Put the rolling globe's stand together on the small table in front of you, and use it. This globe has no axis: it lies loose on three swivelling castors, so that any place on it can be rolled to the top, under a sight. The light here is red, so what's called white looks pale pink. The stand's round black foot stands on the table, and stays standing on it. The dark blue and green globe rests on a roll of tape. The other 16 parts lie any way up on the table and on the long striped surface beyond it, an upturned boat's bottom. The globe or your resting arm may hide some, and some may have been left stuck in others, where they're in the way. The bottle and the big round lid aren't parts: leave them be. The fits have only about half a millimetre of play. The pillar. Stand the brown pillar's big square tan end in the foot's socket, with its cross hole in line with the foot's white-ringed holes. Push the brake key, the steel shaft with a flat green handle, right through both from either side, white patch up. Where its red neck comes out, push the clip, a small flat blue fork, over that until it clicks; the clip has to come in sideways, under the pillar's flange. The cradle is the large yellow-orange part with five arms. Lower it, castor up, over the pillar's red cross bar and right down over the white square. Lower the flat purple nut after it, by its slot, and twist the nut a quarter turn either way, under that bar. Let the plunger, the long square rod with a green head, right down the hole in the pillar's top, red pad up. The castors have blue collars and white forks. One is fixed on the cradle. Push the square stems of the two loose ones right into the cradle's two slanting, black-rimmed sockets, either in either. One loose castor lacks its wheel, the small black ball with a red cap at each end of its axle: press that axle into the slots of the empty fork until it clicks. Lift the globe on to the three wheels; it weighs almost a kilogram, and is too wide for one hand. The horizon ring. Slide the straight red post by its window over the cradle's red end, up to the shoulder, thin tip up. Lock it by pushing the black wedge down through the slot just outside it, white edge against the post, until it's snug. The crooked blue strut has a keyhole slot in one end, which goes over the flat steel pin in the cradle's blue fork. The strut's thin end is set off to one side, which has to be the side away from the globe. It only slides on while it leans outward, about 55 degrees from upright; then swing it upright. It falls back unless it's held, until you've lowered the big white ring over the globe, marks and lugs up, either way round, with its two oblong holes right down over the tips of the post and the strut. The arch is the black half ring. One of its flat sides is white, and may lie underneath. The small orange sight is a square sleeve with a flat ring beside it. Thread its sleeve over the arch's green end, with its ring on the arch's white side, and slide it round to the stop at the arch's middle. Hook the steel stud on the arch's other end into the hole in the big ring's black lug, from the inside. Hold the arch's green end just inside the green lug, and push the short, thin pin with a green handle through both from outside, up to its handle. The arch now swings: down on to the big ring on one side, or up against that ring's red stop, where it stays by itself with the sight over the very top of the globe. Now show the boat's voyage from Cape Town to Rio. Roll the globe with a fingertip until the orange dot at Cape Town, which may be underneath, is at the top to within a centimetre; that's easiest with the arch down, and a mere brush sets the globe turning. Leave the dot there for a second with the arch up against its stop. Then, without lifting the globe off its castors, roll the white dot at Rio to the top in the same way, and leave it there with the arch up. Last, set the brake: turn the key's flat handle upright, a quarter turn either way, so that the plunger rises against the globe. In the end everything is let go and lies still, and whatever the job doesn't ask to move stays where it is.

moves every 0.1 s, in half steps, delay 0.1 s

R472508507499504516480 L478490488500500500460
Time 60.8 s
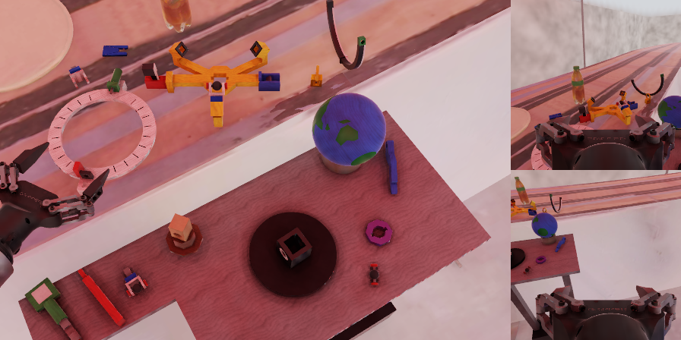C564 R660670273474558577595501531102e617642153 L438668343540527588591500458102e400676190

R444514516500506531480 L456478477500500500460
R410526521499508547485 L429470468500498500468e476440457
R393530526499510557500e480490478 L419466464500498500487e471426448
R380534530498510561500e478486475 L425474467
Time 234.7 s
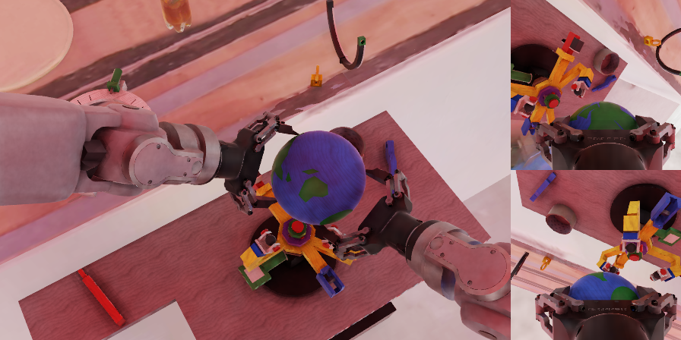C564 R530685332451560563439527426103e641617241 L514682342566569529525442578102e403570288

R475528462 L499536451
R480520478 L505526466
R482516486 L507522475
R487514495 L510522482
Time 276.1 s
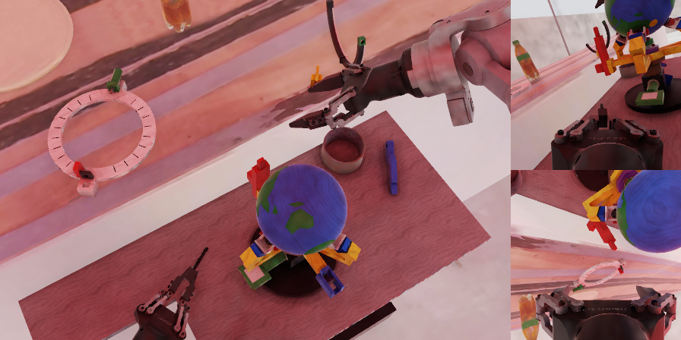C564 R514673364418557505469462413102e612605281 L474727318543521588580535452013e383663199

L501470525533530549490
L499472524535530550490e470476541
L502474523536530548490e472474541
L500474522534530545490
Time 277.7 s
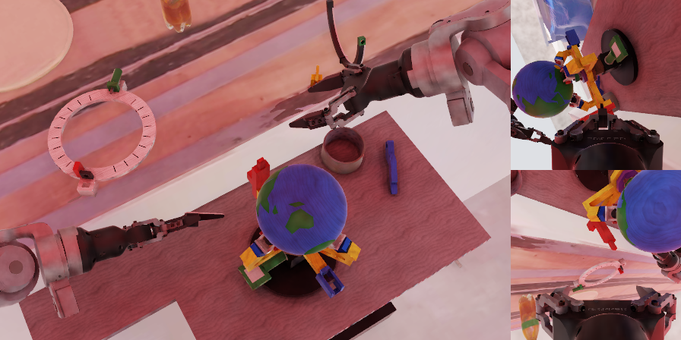C564 R514672364418557505469462413102e612605281 L477707333587534537455585527013e365633243

L502470523534546535490
L501468529534544533490
L503468525532544533490
L503468525530546532490
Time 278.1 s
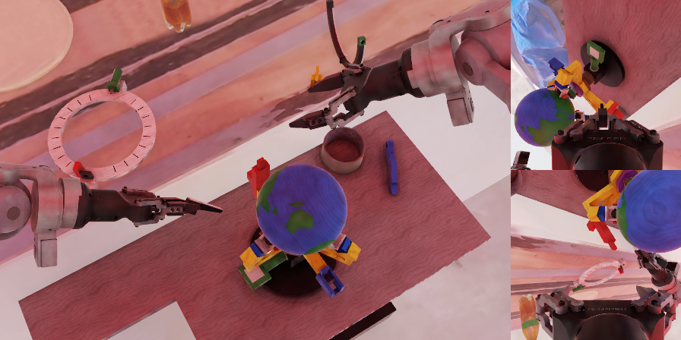C564 R514672364418557505469462413102e612605281 L477703336585548520450565558013e366636247

L505466527528548532490
L505466527528548532490e529514581
L505466527526546532490e530494585
L504470523526548534490
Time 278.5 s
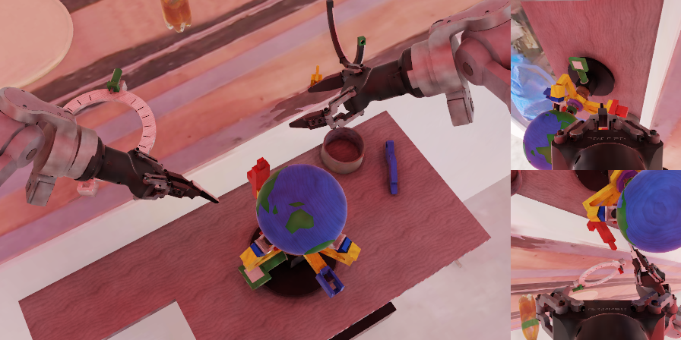C564 R514672364418557505469462413102e612605281 L477698341573568502465535587013e373644262

L506470522524550535490
L506468522524550535490
L506468522524550535490e544448588
L504472519522550535490e541430581
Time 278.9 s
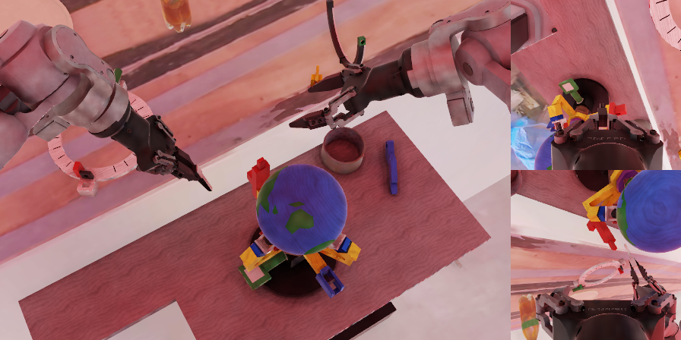C564 R514672364418557505469462413102e612605281 L477692345551586493493512599013e381640280

L502474521521548537490
L512486521517548528490
L520494520514550521490
L538516524508554512490
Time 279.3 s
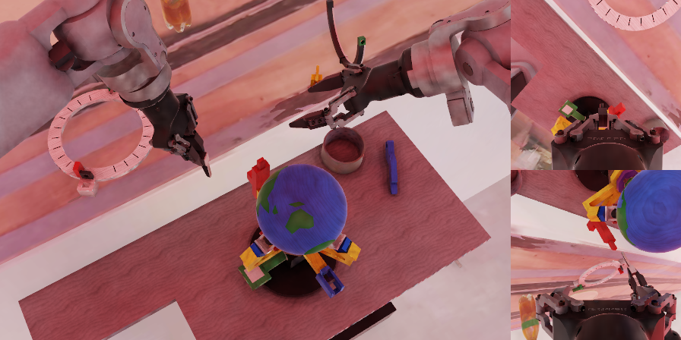C564 R514672364418557505469462413102e612605281 L480688349529595492527500596013e391625295

L558524528503562505490
L562534528500560502490e593476565
L561532530500558502490e597468558
L550532528500546502490
